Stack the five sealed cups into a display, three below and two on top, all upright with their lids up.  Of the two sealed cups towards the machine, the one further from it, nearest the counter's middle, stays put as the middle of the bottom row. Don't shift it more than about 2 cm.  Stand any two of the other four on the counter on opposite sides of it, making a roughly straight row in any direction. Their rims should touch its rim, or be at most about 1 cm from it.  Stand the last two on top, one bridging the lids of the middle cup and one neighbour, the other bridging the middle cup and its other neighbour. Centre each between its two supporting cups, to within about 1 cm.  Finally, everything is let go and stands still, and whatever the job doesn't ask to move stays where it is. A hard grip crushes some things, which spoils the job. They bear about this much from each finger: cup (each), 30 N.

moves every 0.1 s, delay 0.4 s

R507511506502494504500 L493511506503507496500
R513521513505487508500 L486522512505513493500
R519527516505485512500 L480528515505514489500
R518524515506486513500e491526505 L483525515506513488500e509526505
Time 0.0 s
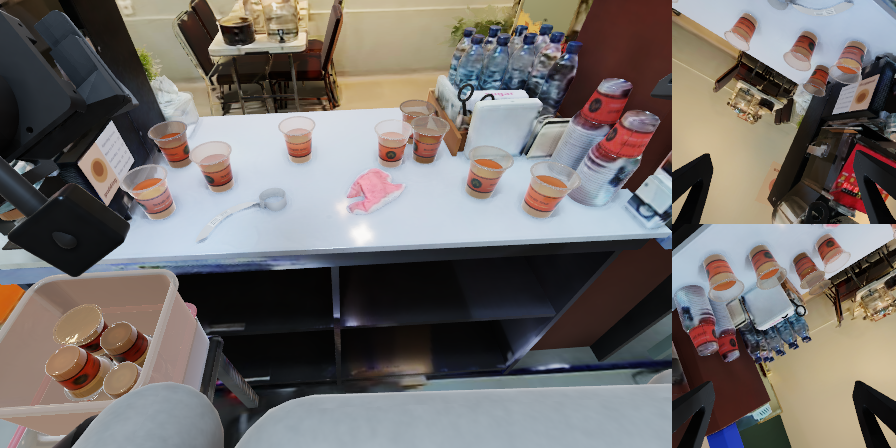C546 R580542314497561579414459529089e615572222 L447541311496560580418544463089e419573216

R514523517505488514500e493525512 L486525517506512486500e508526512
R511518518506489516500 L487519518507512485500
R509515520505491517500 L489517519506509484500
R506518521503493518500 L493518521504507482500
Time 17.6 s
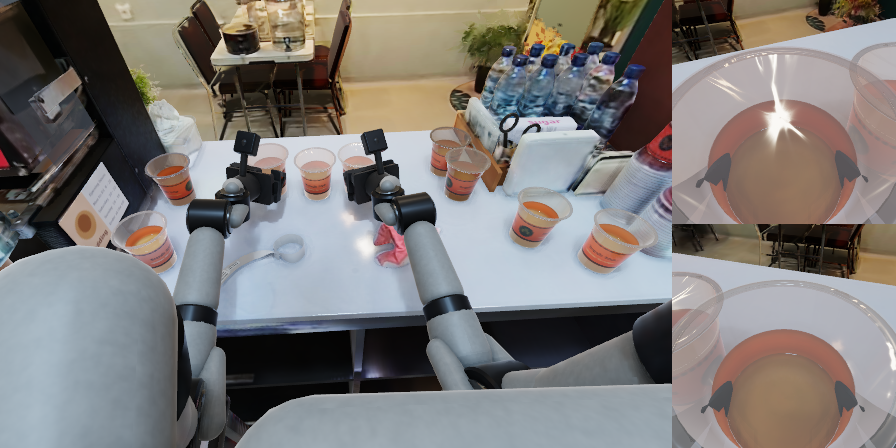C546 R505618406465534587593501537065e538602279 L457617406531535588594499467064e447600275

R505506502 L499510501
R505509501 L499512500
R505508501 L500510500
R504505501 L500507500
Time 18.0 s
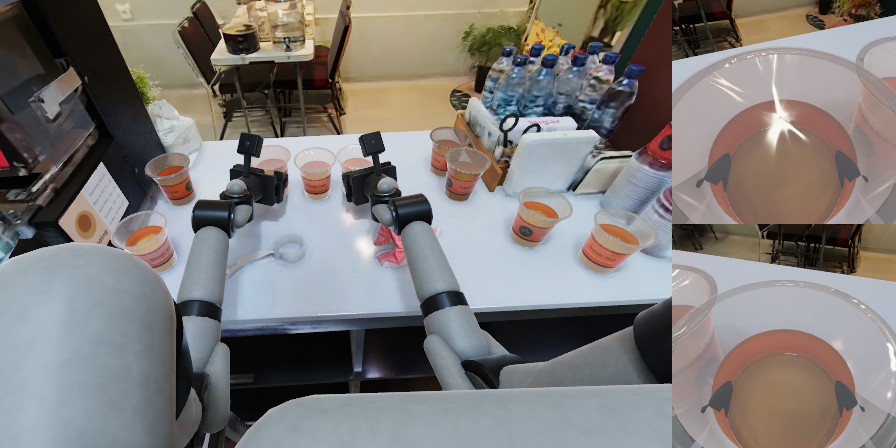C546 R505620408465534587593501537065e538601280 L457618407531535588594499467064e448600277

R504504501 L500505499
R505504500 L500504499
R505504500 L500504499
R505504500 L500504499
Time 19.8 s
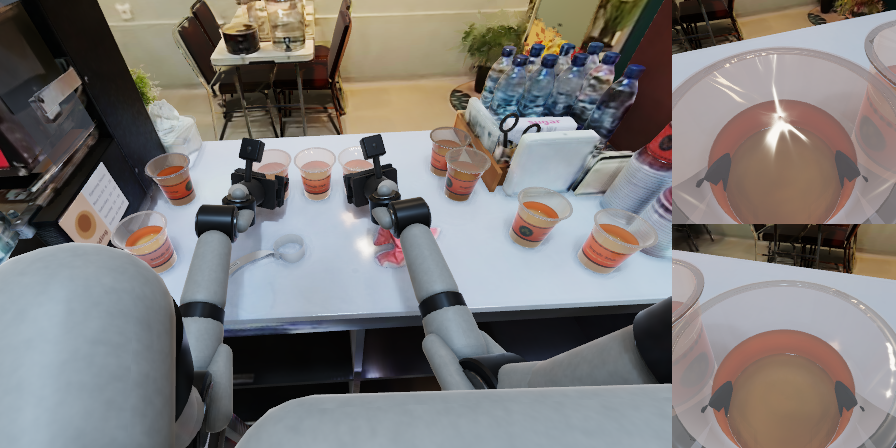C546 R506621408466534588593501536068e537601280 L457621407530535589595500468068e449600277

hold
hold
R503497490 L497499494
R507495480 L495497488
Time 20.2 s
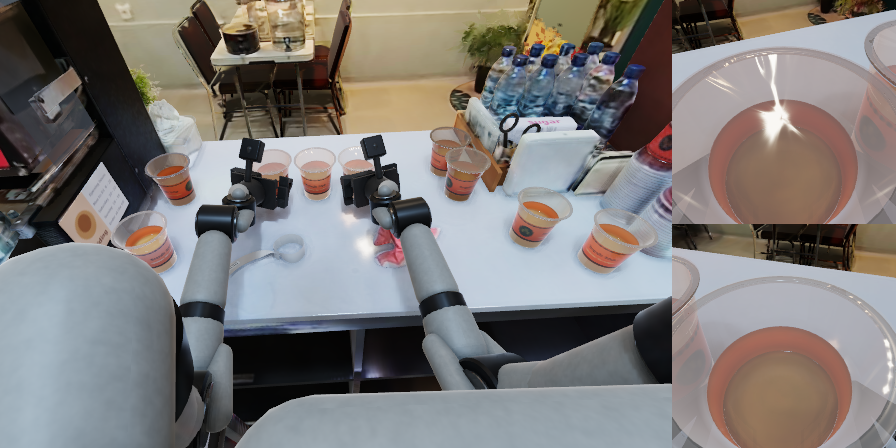C546 R506622408467534588594500535084e537601280 L457621407530535588595500468084e449600277

R511495470 L494496481
R513499466 L489501476
R519496471499503500500 L488500475
R523491478499505500500 L490498475500501500500
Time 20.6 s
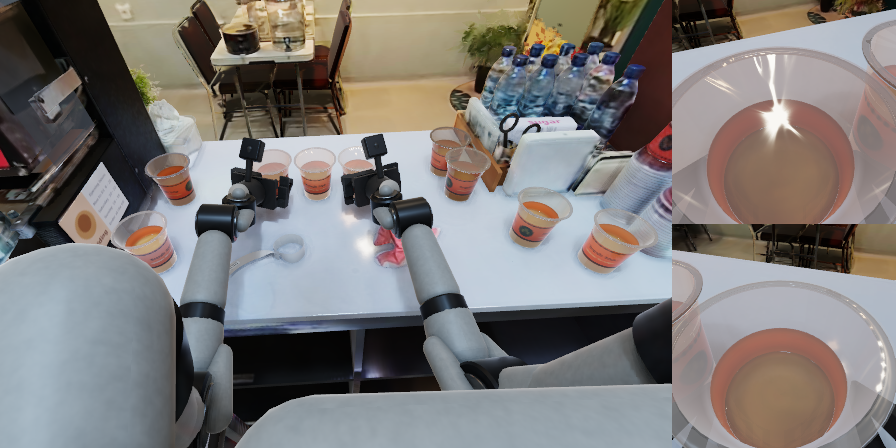C546 R507620407467533588594500535084e538603278 L458620407531535588594500467084e448600276

R526487486499507500500 L491493477501503499500
R529484492500508500500 L490492478502503499500
R531484494500509500500 L491488481502505498500
R535485494499510500500 L493486483503506497500
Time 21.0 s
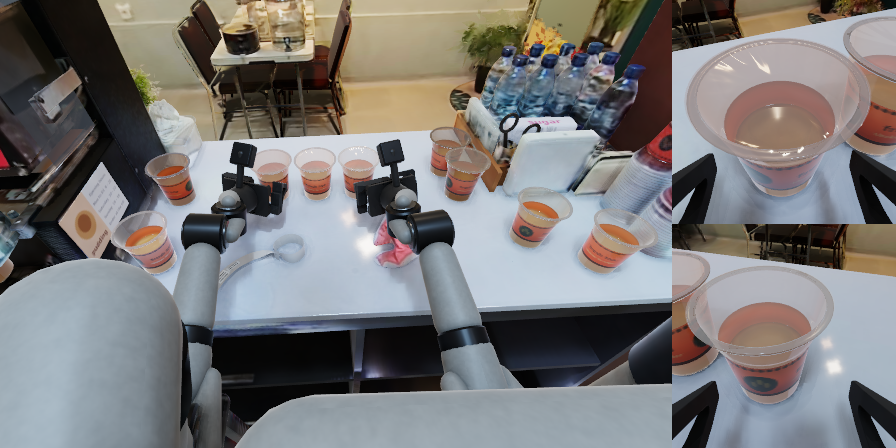C546 R515617396470534589595500531084e541608269 L454618399530535589595500468084e446603268

R533485494499509500505 L491483485504506498500
R533484495500509500505 L493483485504507498500
R534484495500510500500 L493482485504507498500
R535486494500510500500 L493481485504507498500
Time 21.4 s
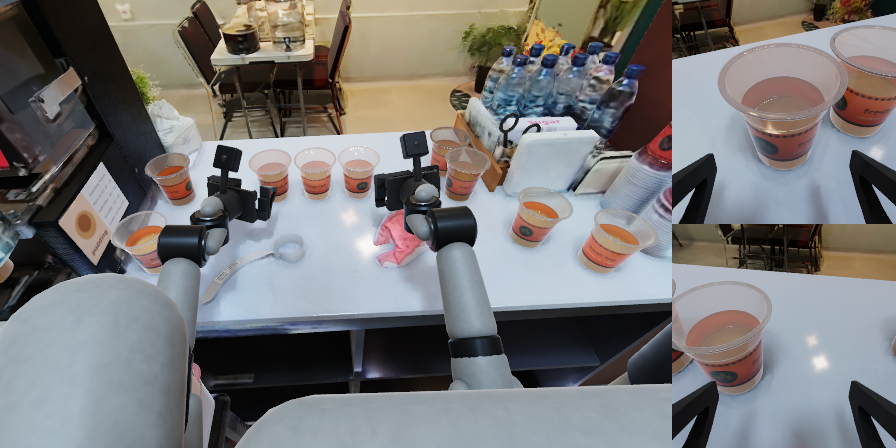C546 R526610393480534592598500521084e542609265 L450613391534531589593500464084e443605261

R536490494500510500500 L494481484504507497500
R536495494500510500500 L494482485504507497500
R522499495499507500500 L497490490502505499500
R518502496500506500500 L498491491502504499505
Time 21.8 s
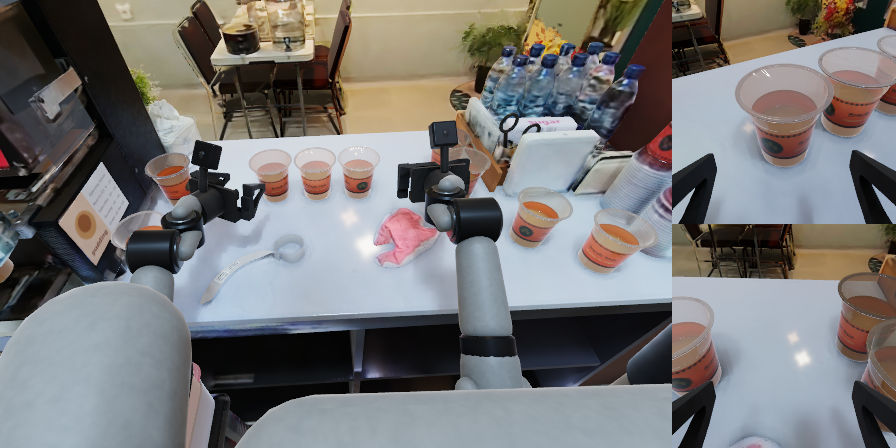C546 R539604391492534594600500508088e542609265 L447606386542525587590499457084e439604257

R520503496500506501500 L498489490502505498505
R523503496500507501500 L495489490503504499500
R515500497501505500500 L498493493502503499500
R511499498501503500500 L500495494501503499500
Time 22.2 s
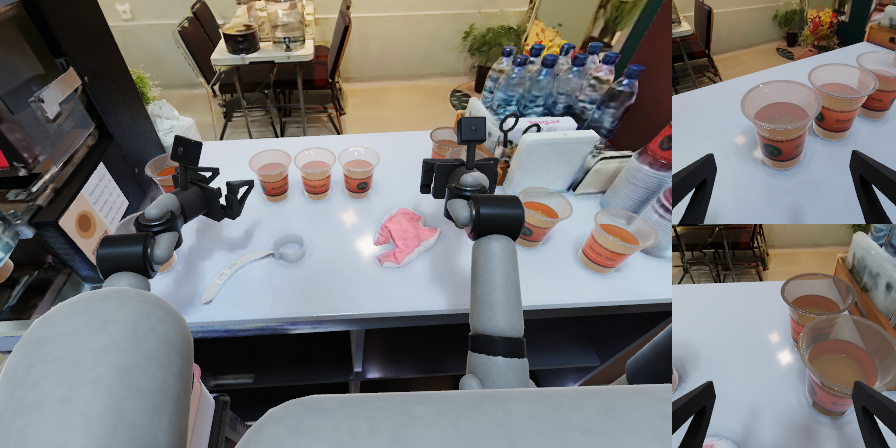C546 R550602389503535594600499497088e541609265 L444600382548520586587499451085e437604254

R512500498500503500500 L500495494501503499500
R512500498500503500500 L499494494501503500500
R508499499501503500500 L500495495501503500500
R509500499501503500500 L500495495
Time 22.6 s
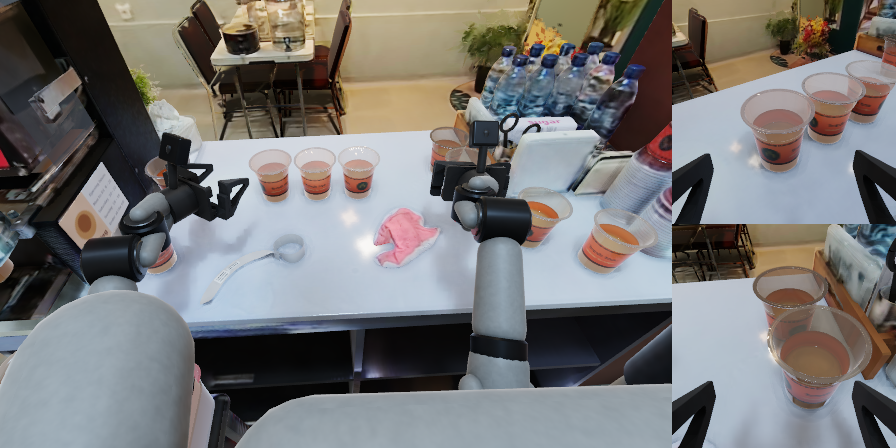C546 R557604388509535593600500490088e540610264 L443596379551517584586499448088e437604252

R509501498 L500495495501502499500
R509502498500502500500 L500495495501503499500
R505501499 L500498496
R502499500 L500499497
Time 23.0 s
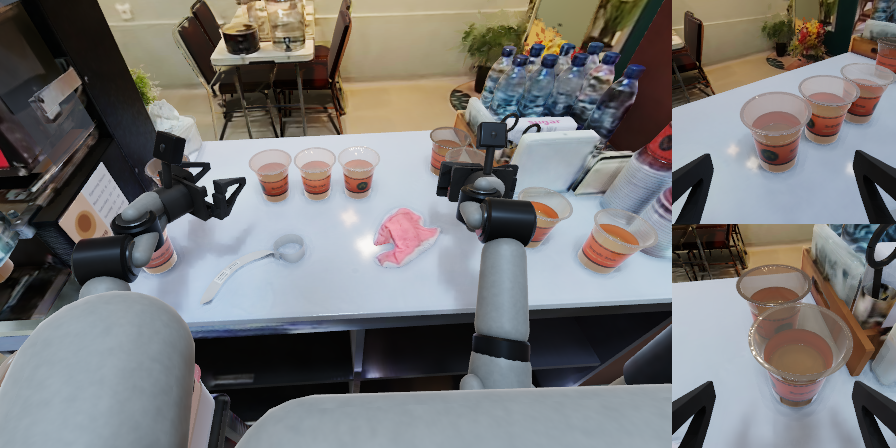C546 R561604388513535593599499487088e540610264 L442595378553516584585500447088e436604252

L501500498
L501500498
L501500498
L501500498
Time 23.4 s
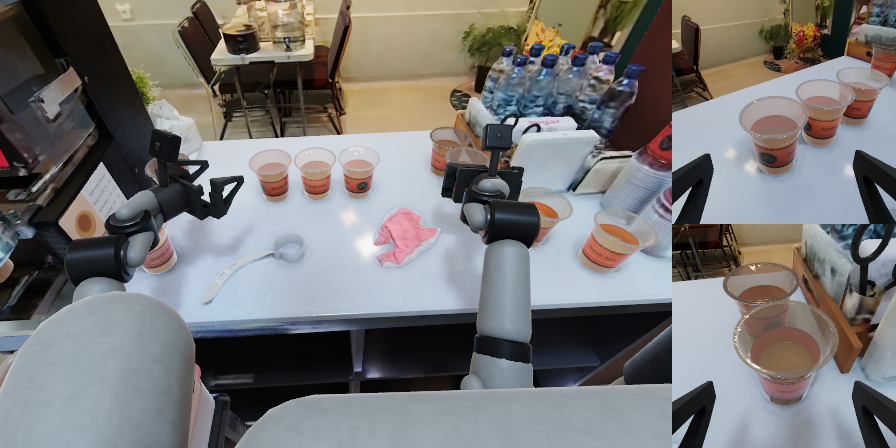C546 R563605387515535592599499485088e540610264 L442593377554515583584500445088e436603251

hold
hold
hold
hold
R501506505
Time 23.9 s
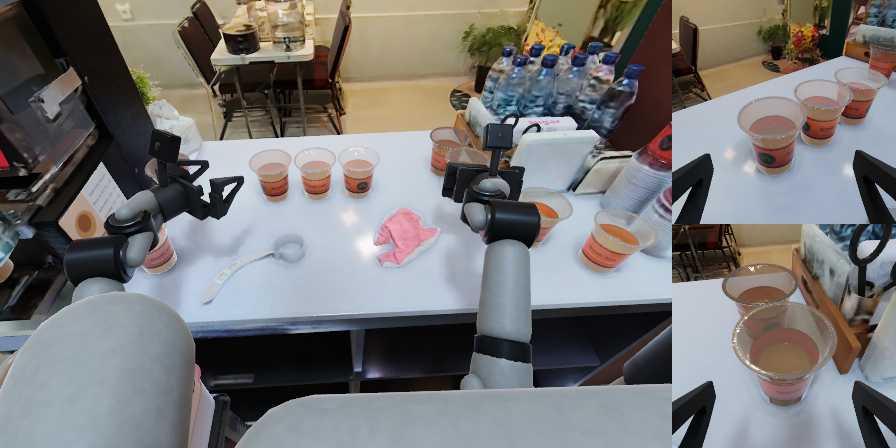C546 R563605387515535592599499484088e540610264 L442593377555515582583500445088e436603251

R502513510500501501500
R502522516
R501523519
R502518521
R501516520
R499509513
